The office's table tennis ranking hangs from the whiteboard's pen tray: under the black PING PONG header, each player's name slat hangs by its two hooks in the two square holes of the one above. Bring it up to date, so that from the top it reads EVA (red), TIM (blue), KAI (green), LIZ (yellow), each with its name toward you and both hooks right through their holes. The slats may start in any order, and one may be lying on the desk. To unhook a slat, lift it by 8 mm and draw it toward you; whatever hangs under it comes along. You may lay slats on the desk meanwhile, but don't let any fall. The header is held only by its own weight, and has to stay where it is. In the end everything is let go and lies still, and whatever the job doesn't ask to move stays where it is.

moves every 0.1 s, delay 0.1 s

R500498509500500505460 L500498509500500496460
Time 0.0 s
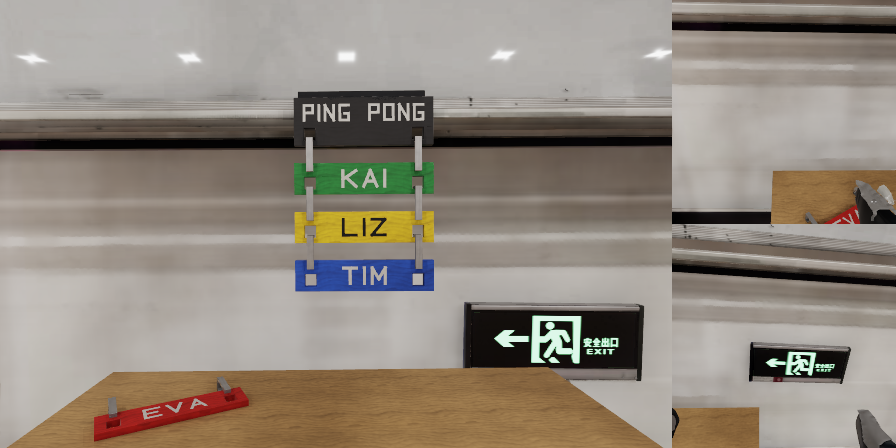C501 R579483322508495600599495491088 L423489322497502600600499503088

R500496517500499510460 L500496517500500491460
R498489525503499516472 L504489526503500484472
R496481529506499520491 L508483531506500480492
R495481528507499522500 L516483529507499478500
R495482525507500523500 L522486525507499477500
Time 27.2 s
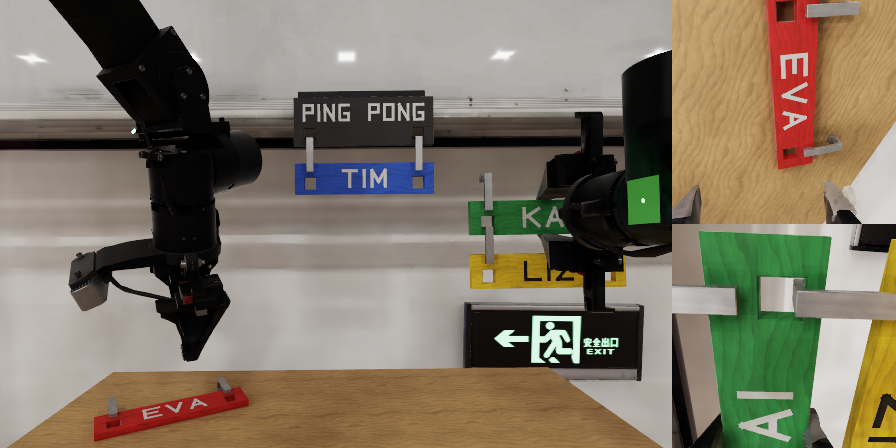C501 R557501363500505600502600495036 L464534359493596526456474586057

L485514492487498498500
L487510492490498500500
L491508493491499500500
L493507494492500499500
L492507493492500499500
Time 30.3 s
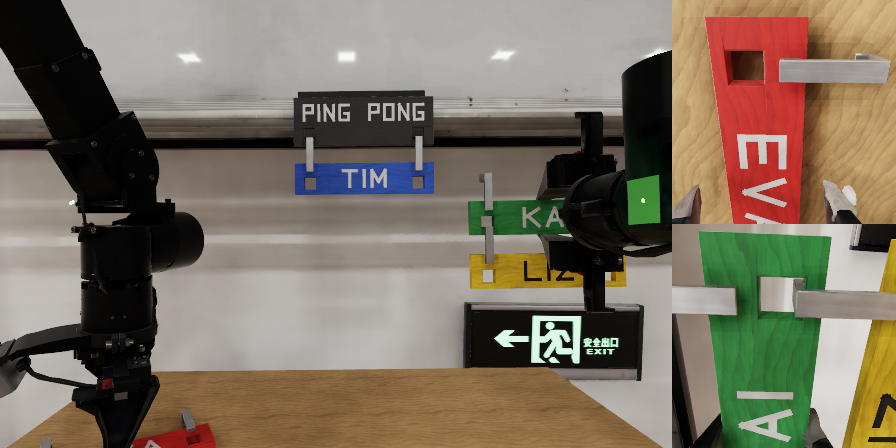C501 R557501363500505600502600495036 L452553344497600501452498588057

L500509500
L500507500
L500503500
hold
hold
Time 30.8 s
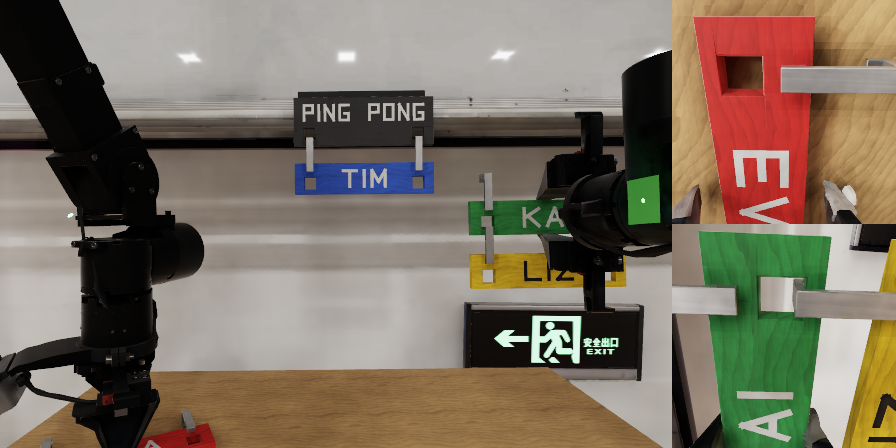C501 R557501363500505600502600495036 L452556344497600501452498588057

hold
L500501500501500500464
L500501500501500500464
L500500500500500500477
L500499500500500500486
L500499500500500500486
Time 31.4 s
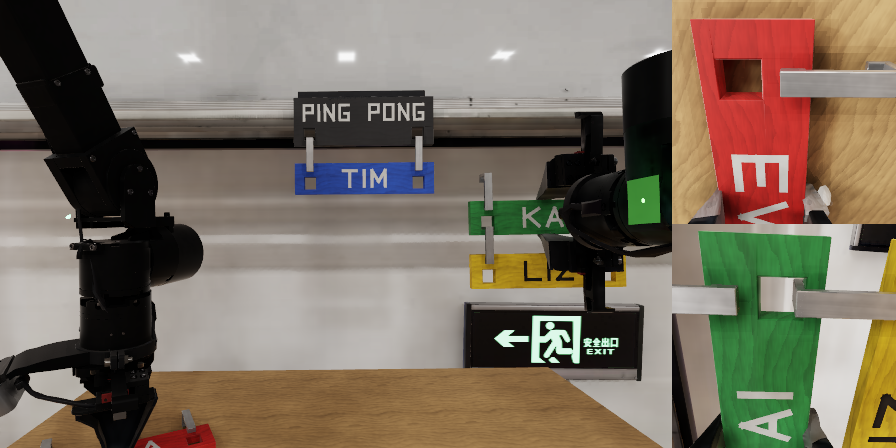C501 R557501363500505600502600495036 L452556344498600501452498588036

L500499500500500500486
L500489500
L500479500
L501471500
L501469499
L501481498
L500492498
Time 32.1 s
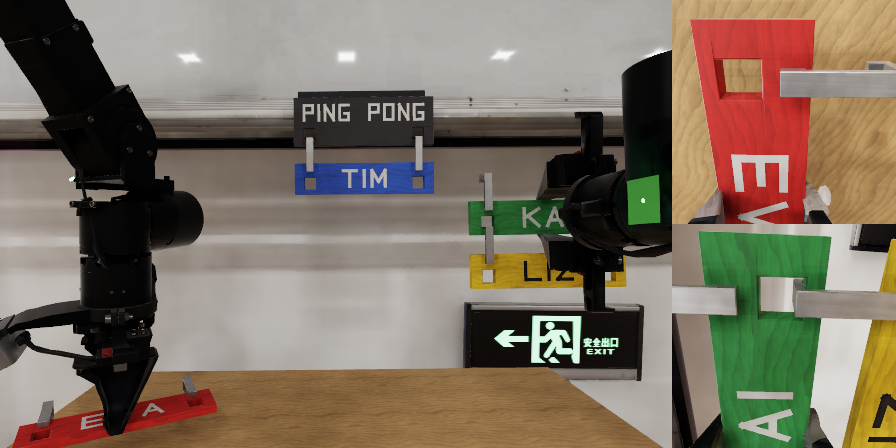C501 R557501363500505600502600495036 L452547345498600502453497588036

hold
hold
hold
R492499500 L502490503507501502490
R484499500 L503480507514503504490
R472499500 L504473512520505505490
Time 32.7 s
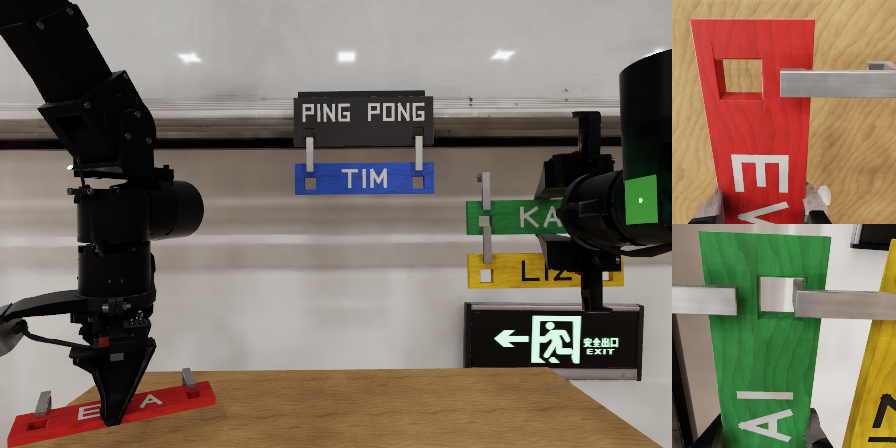C501 R555500363499505600502600495036 L453544344496600505454494589036

R467501499 L503472515522505505490
R478502499 L501483511515503504490
R479501500499502501490 L501485510513502503490
R473501500 L501484509513502504490
R463500499 L502480510515503504490
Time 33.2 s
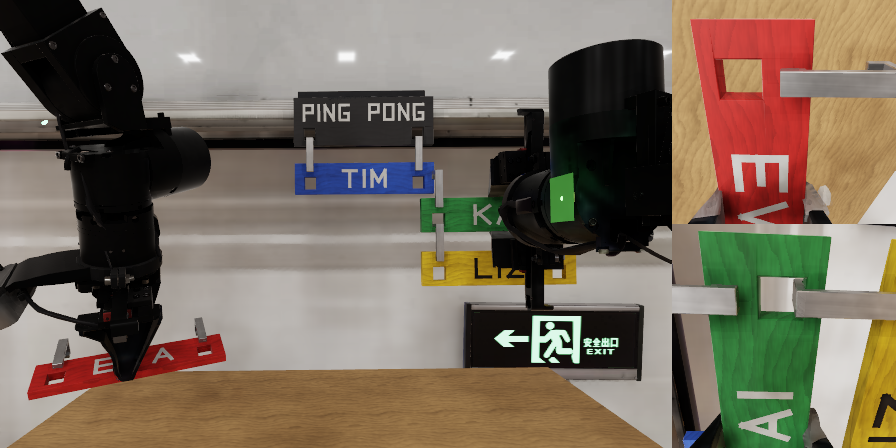C501 R542500363499504600501600496036 L454535347492595529460470587036

R464501499 L502479512516504504490
R466501499 L501480511516504504490
R464502499 L502479512516503505490
R478502500 L501485510511502503490
R478502500 L501483510512502503490
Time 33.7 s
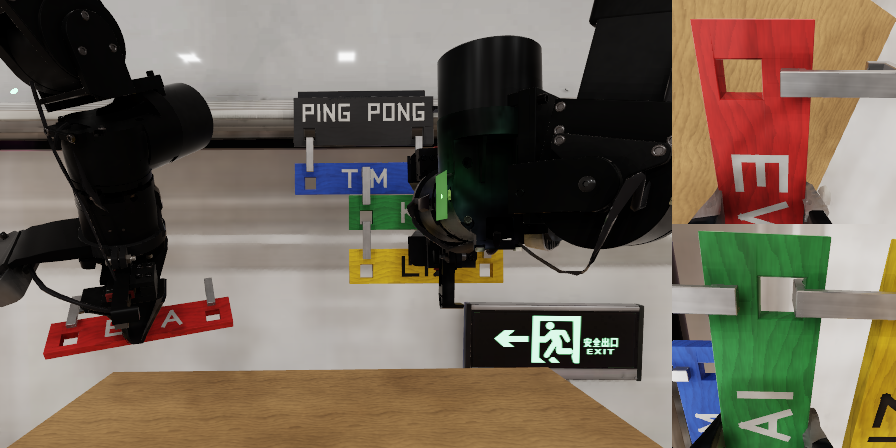C501 R524499362498504600501600496036 L456526350490587549467451581036

R473501500 L501479510516503504490
R470501498 L502479511516503504490
R476503502 L503475513518504504490
R482504507 L503471514521504505490
R489505511 L504466515523505506490
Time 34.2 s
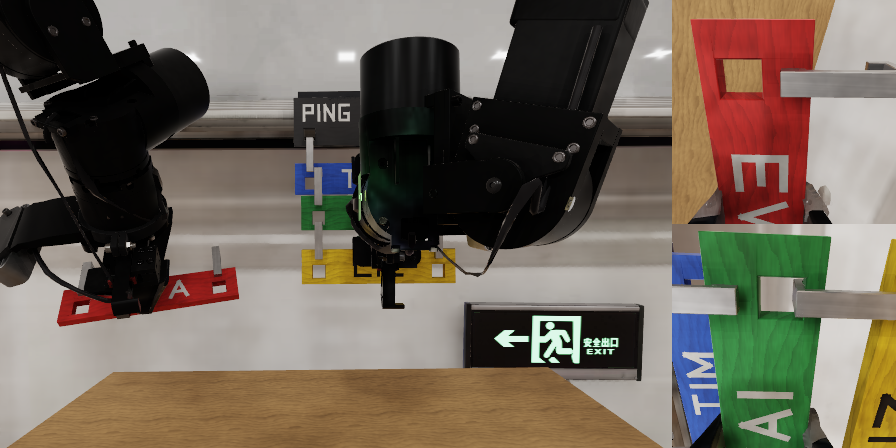C501 R512499363499504600501600496036 L457519353489574566475434571036

R495505511 L504464515524504506490
R500504507 L504464515524504506490
R500502503 L504464515525504505490
L504463514525505505490
L504461513525505505490
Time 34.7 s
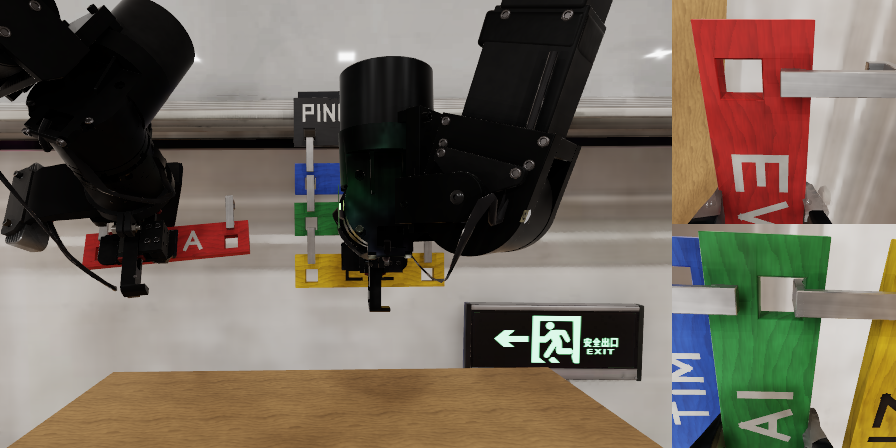C501 R510501366501504600501600496036 L459506358491548587488413547036

L503471510517503503490
L503473509516502502490
L502477507515502503490
L502476507515502503490
L502481506511501502490
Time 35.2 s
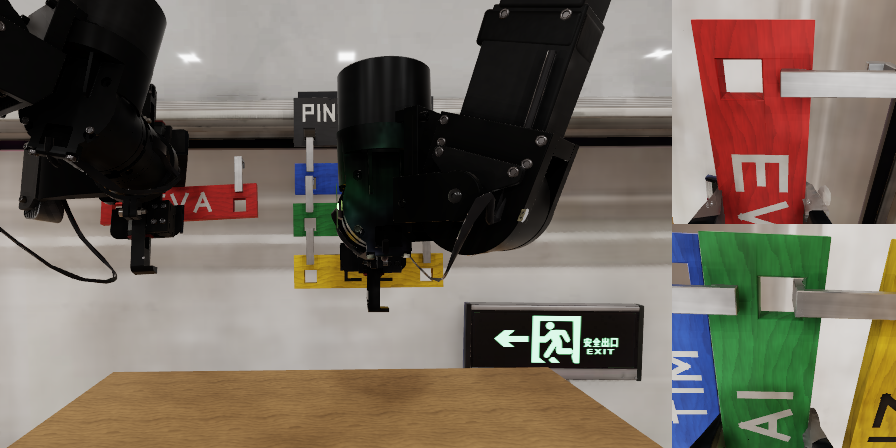C501 R510501366501505600502600495036 L460496361495526597495403525036

L501484505510501501490
L501486504509501501490
L501485504509501501490
L502485504509502500490
L502487504508502500490
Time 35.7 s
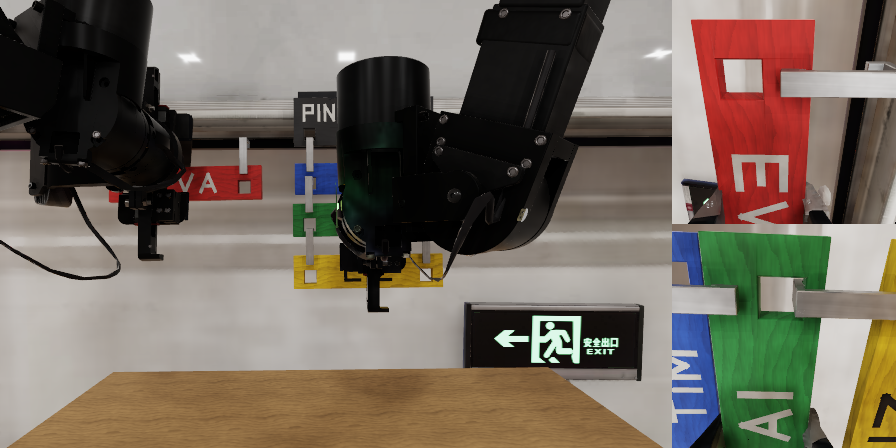C501 R510501366501505600502600495036 L461491363497514599499401514036

L502487504508502501490
L501488503507501501490
L500491502505501500490
L500494501504500499490
L500495501
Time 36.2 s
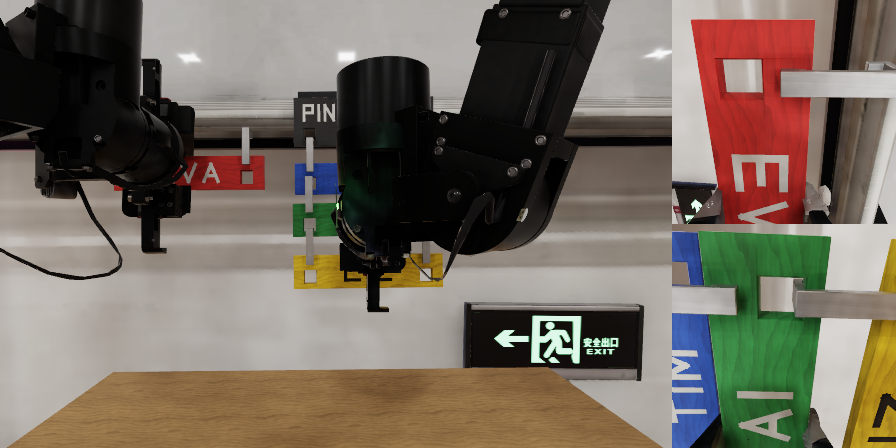C501 R510501366501505600502600495036 L462488364499508600501400508036

L500495501
L499494501
L499496500
L500498500
hold
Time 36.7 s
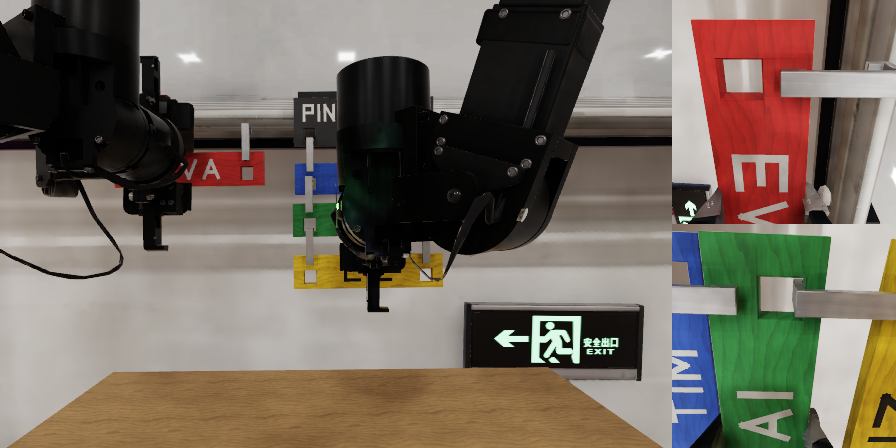C501 R510501366501505600502600495036 L462487364499505600500400505036

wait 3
R500500501
R500500502
R500500504500500501490
R500501506
R500501507
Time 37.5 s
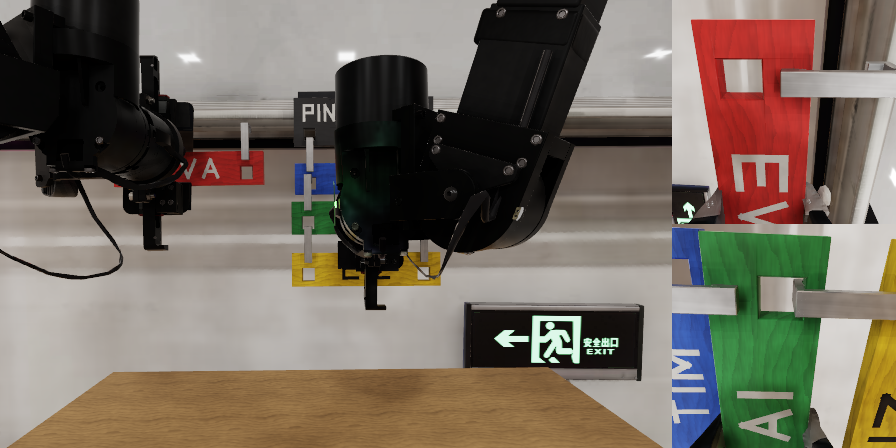C501 R509500366500505600501600495036 L462487364498505600500400505036

R500502508
R501501509
R501502510
R501501510
R501502510
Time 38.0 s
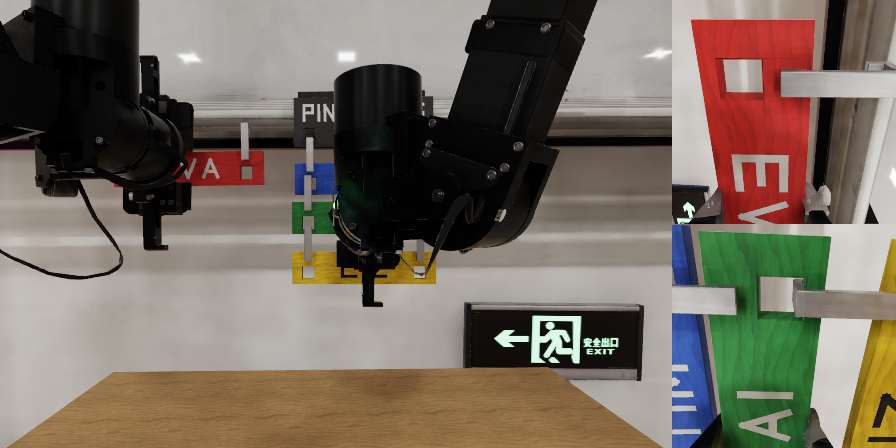C501 R509501370500505600501600495036 L462487364498505600500400505036

R501501506
R501501506
R501501506
R501502505
R501504503
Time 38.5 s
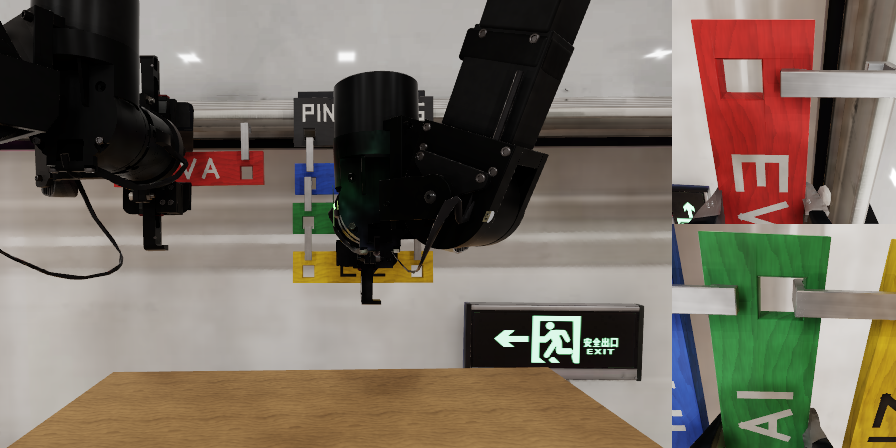C501 R509501373500505600501600495036 L462487364498505600500400505036

R501506501
R501506500
R501503500
hold
hold
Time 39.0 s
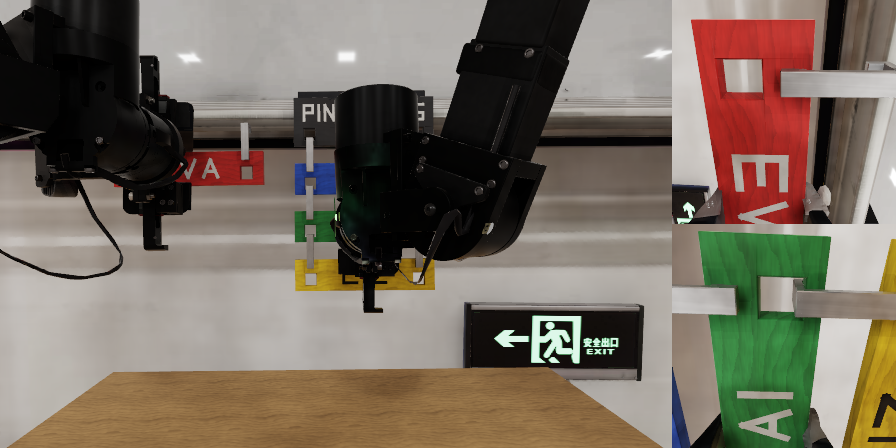C501 R510503374500506600501600494036 L462487364498505600500400505036

hold
hold
hold
R500500500500501501514
R500500500500501500512
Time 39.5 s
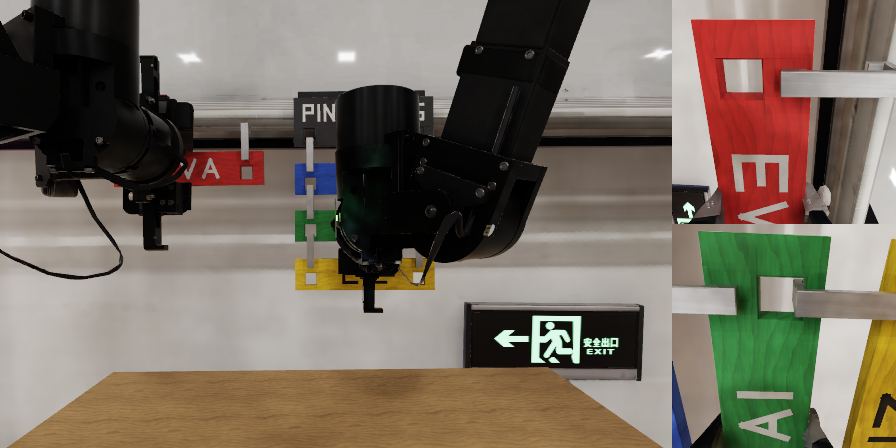C501 R510503374500505600501600495037 L462487364498505600500400505036

R500500500500500500509
hold
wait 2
R500500497
R500498494
R499498486
